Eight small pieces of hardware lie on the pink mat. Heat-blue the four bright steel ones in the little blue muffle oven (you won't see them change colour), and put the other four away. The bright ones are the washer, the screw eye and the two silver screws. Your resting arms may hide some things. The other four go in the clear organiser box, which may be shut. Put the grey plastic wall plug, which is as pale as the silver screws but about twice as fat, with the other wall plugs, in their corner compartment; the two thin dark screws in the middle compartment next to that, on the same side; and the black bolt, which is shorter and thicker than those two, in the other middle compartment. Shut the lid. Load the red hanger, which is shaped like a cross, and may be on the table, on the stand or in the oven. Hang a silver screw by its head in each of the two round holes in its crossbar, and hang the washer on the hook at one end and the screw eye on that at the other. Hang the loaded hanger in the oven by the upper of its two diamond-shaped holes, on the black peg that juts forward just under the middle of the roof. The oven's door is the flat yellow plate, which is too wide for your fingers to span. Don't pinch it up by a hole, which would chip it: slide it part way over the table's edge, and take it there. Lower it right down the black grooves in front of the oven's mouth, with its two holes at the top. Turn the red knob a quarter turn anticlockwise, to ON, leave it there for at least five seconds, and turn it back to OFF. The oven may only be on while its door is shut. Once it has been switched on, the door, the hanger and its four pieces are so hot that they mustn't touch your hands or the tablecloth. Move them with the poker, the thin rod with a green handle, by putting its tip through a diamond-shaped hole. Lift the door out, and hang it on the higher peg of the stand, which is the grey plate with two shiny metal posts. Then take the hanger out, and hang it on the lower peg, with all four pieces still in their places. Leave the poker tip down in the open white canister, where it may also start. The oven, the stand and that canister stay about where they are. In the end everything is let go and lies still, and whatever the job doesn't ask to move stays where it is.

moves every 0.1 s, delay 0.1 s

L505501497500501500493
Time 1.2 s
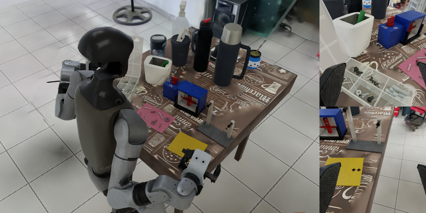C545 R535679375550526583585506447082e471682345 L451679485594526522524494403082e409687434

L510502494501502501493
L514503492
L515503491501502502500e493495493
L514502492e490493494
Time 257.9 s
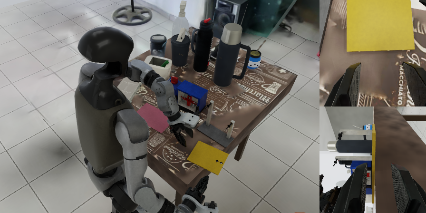C545 R541718379559501581498600500024e487685349 L527708410546583468445499417047e478658457

R503496494
R504496494
R504496495
R504497495
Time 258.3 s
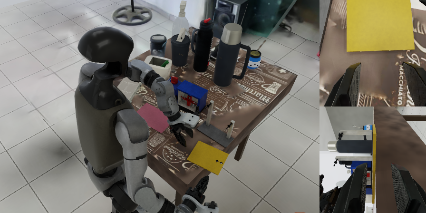C545 R541718379559501580498600500024e487685349 L527708410546583468445499417047e478658457

R504497494
R503497494
R503497494
R503496495
R504496495
R504496495
R504497495
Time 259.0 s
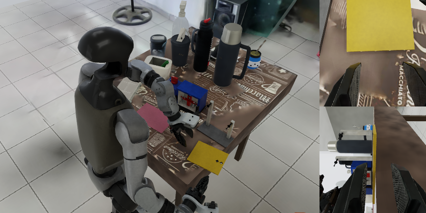C545 R541718379559501581498600500024e487685349 L527708410546583468445499417047e478658457

R503497495
R503497495
R504497495
R504497495
R503497494
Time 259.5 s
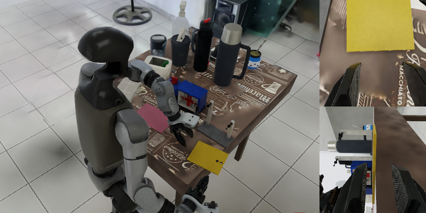C545 R541718379559501581498600500024e487685349 L527708410546583468445499417047e478658457

R503497494
R503496495
R503497495
R504496495
R504497495
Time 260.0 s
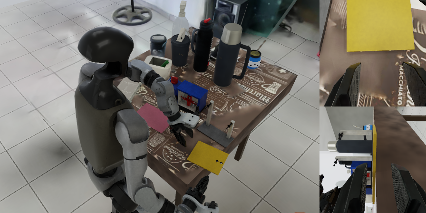C545 R541718379559501581498600500024e487685349 L527708410546583468445499417047e478658457

R503497494
R503497494
R503497494
R504497495
R504497495
R503497494
R503497495
R503497495
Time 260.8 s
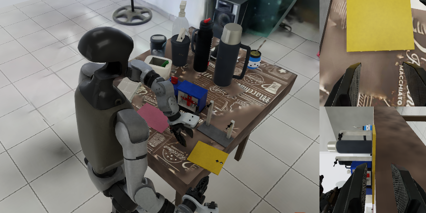C545 R541718379559501580498600500024e487685349 L527708410546583468445499417047e478658457

R503496495
R503496495
R504496495
R504497495
R503497494
R503497494
R503497495
R503497495
R503497495
R503497495
R503497495
R503497495
R503497495
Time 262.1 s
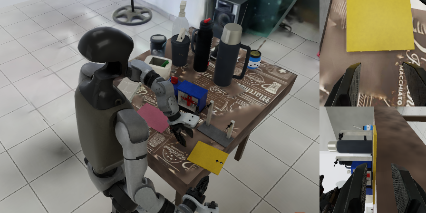C545 R541717379560501580498600500024e487685349 L527708410546583468445499417047e478658457

R502498497
R501499498
R501499498
hold
R506499505500499500500
R512499512
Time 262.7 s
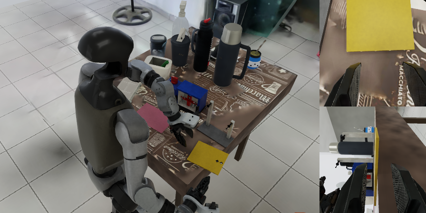C545 R542717378560500580499600501024e487685349 L527708410546583468445499417047e478658457

R514500516500498500500
R514500516
R511501515
R510502515
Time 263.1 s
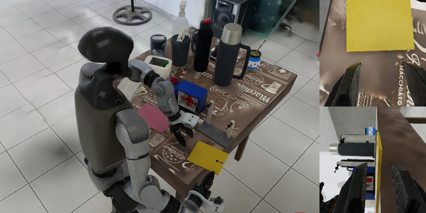C545 R547716383559499580499600502024e491685351 L527708410546583468445499417047e478658457

R509501515
R509499515
R506500509500500500475
R504499504500500499475
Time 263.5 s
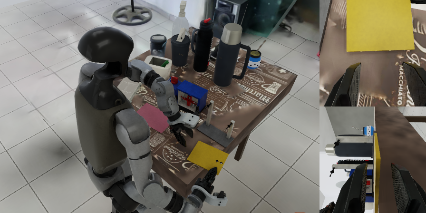C545 R549717388559501581498600501017e493686353 L527708410546583468445499417047e478658457

R502499502500500499489
R502499501
R501499502
R501499501
R501499501
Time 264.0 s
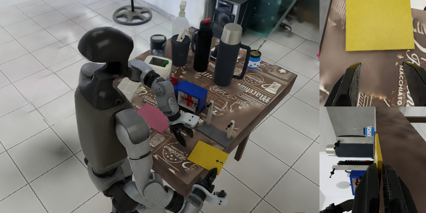C545 R550717388559500581498600501004e493686354 L527708410546583468445499417047e478658457

R501499501
R501489501
R501478501
R502472502
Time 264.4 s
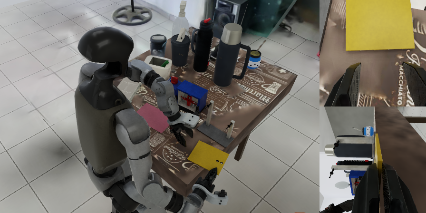C545 R550716388559502581498600499004e492686353 L527708410546583468445499417047e478658457

R503471504502499498496
R503480502
R501489501
R501495501
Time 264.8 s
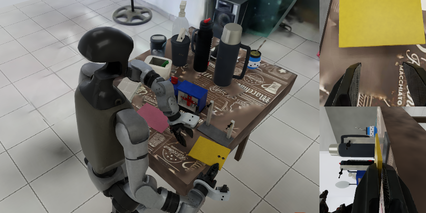C545 R550709388558501581498600499004e488686351 L527708410546583468445499417047e478658457

R501496501
R501497501
R501496501
R500497501
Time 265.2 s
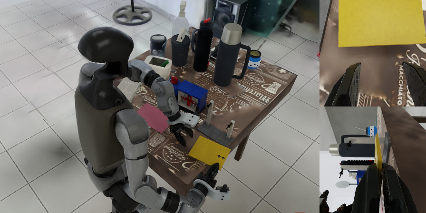C545 R550709388558501581498600499004e488686351 L527708410546583468445499417047e478658457

R500497501
R501497501
R501497501
R501497501
R501497501
R501497501
R501497501
R501497501
R501497501
R500497501
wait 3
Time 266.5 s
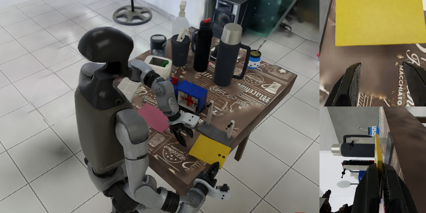C545 R550708389558500581499600501004e488686351 L527708410546583468445499417047e478658457

hold
R496498498500499498496 L497494501498503500500
R493496496499498495496 L495489502497506499500
R490494495499497492496 L493485502496508499500
R493497497498498494496 L496488501498506498500
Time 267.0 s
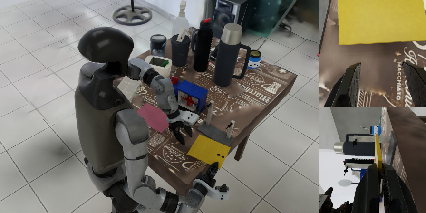C545 R549706388558497582503600502004e487686351 L525706411545582464442496419047e477657459

R493496497497497494496 L496488501498506498496
R492495497497497493496 L495486501497507498500
R490494496497496492497 L494483503497508498500
R490494496497497492496 L494483501497508498500
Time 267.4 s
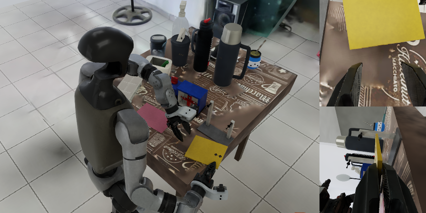C545 R546704387555494583511599500004e485685349 L523702412543580458436494423043e475655462

R490494496497497492496 L494483501496509498500e494496508
R493496497498498494497 L496488501497506499500
R493497497498497494496 L497488503498505499495
R492496497497497493496 L495487503498506499495
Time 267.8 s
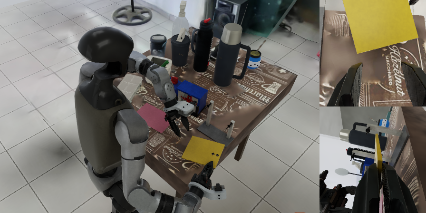C545 R544701385552490585519598500004e483684347 L521697412539577450429491430042e473653465

R490495496497496492496 L494484504497507498500
R490494496497496492496 L494483502496508498500
R490495496497496492496 L495482501496508498500
R493497497497498494496 L498487501497506498500
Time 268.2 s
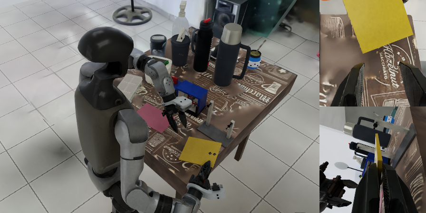C545 R541699384548487587528596499004e482683346 L519693413535575444424488436039e471651468

R493497498497498494496 L497487502497506497495
R491495497497497493496 L496485502497507497495
R490495497497497492496 L495482503497507497500
R490495497497497492496 L495482502496508498500
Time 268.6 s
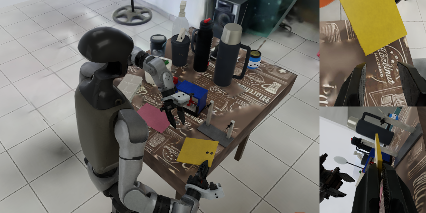C545 R538697383545484588536593498004e480682345 L517688414531572438419487443034e469649470

R490494497497497492496 L495482503496508498500
R492497497498497495496 L498487502497505498500
R493496498498497494496 L498487503498505497495
R492496498497497493496 L496485503497506498495
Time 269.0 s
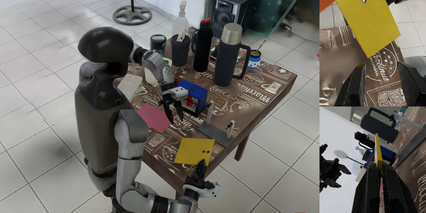C545 R535694383540482590543590499004e478682344 L514684414526569433414485451033e467646471

R490495498496497492497 L495482504497507497500
R490495498497497492496 L495482503496508498500
R491494498497497492496 L495482503496508497500
R494497498497498494497 L498487502497505498500
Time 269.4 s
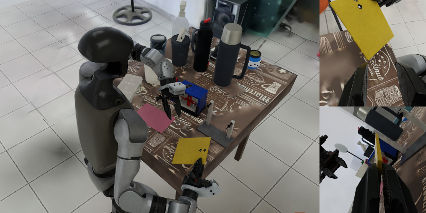C545 R532692383536480591551586499004e477681343 L512679415520566427410483460030e465644472

R489493498497497490497 L495481505496508497500
R483487499496495484497 L491472506493512497500
R479483501495494480496 L490469506493513497500
R479482504495493478497 L491472505493512497500
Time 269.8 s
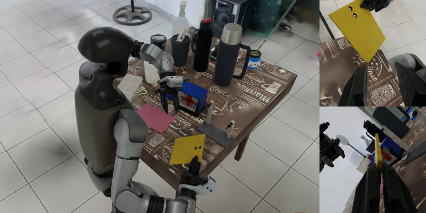C545 R528688383528478593563578500004e475680342 L509672416512560421406482472030e464643473

R483485505496494481496 L494480504495509497500
R486488505496495485496e495491493 L497486504497505497500
R488490504496496487496e495490492 L499489504498503498500
R490492504497497490496 L500491503
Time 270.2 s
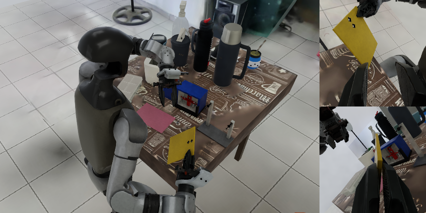C545 R522682385516477596578563502004e472678341 L506666417504555417403482483030e463641474

R491492506498497490496 L501494503
R491492506497497490496 L502496502
R489492507497496489497 L502497502
R491494505496497490496 L502497502
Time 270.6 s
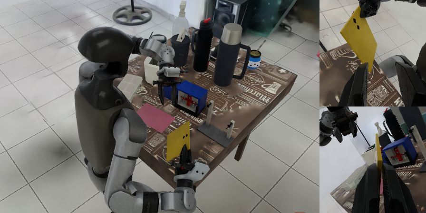C545 R519678387509477597585553505004e471676339 L506665417504554416403482484030e462641474

R492494506497498489496e498492494 L502497502
R492494506497498489496e499491493 L502497502
R491493508497497490496 L502497502
R492492508498497491497 L502497502
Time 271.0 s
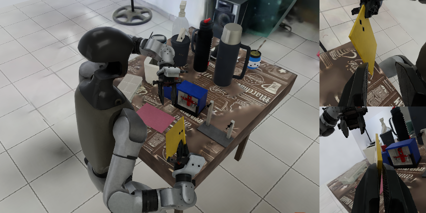C545 R516675390502479598591542507004e471674338 L505664417504554416403482484030e462641474

R494495505498498494497 L502498501
R495497504497499494496 L502499501
R495498504497499494496 L502499501
R495498504497499493496 L502498501
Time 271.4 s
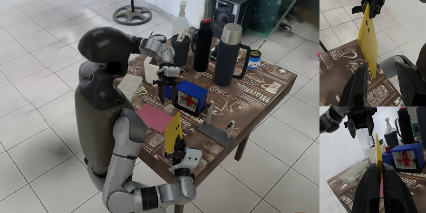C545 R514673392497479598593535510004e471674338 L506664418504554416403483484030e462641474

R496498504497499493496e502493495 L502499501
R497498504497499494496e502492494 L502499501
R497498504498499495496 L501499501
R498498502499500497496
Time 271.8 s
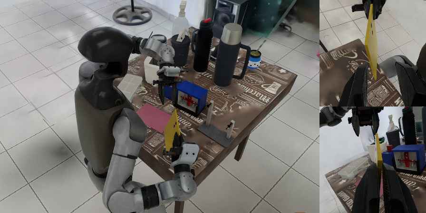C545 R512671394494482598595528511004e471672336 L506664418504554416403483484030e462641474

R498499502498500497497
R497499502498499497496
R497499502498499496496
R498499502498500496496
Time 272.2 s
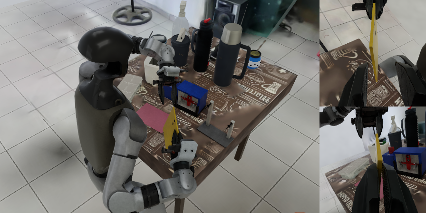C545 R511670395491482598596525513004e471672336 L506664418504554416403483484030e462641474

R498500503497500495497
R498500503497500495497e503493495
R499500502497500496496e503492495
R498499502498499497496
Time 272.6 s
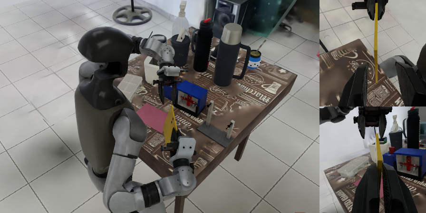C545 R510669396489484598597520514004e472671336 L506664418504554416403483484030e462641474

R498498502500500497496
R498499503499499496496
R498499503499500496496
hold
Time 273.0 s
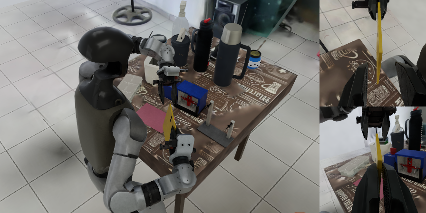C545 R509668397488485598597517515004e472670335 L506664418504554416403483484030e462641474

hold
R501503499
R501503499
R501502499
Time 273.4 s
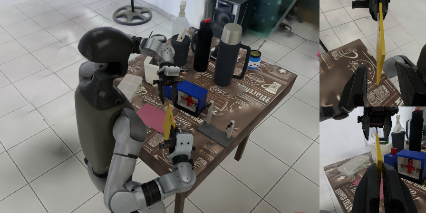C545 R509667398487485598598515515004e472670335 L506664418504554416403483484030e462641474

R501502499
R501502499
R501502499
R501502499
R501502499
R501501499
hold
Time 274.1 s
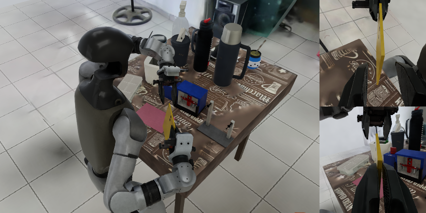C545 R509668398487486598598515515004e472670335 L506664418505554416403483484030e462641474

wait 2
L501502494501502499500
L502504489501502498500
L502507486
L501509486
L500510487
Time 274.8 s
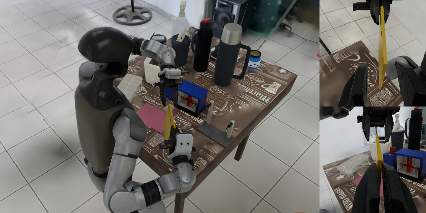C545 R509668398487486598598515515004e472670335 L507665415505555417402486485030e464641473

L499510488
L498507492500500502470
L497504496500501502470
L497503498500501502484
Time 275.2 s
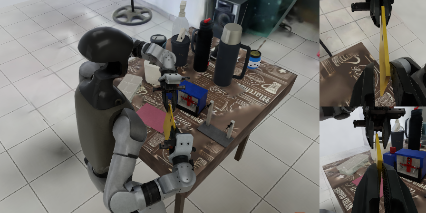C545 R509668398487486598598515515004e472670335 L507667411505555417402487485016e466642472

L499503499
L499503499
L499503499
L499503499
L499503498
R500500500500500501525 L499503499
R500500500500500501525 L499503499
R500500500500499500517 L498501499
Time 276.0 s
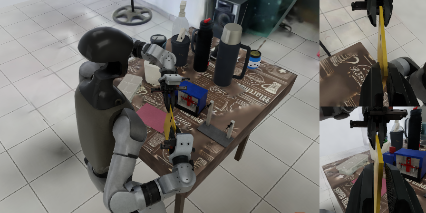C545 R509668398488486598598515514018e472670335 L507668411505556417402486485004e466642472

hold
hold
hold
hold
R500501496
